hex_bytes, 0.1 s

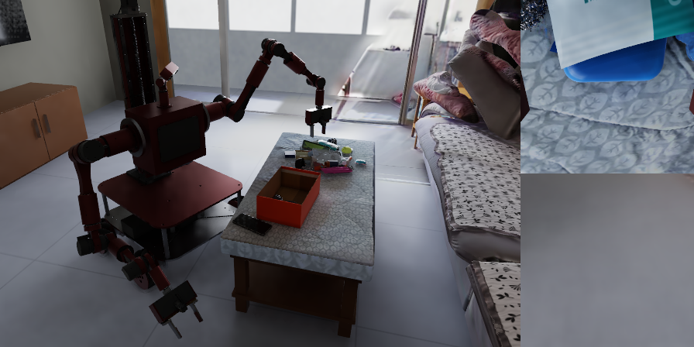R -261 1149 997, 56 67 -49, -66 1 -75, 92. L 327 797 2044, 1 100 -3, -82 -1 -57, 81. Base. Head 40 42. Camera 877, 0 46 89, 100 0 0

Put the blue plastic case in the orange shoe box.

80080080080080080000A80D7FA8248028257F7014800800800800800
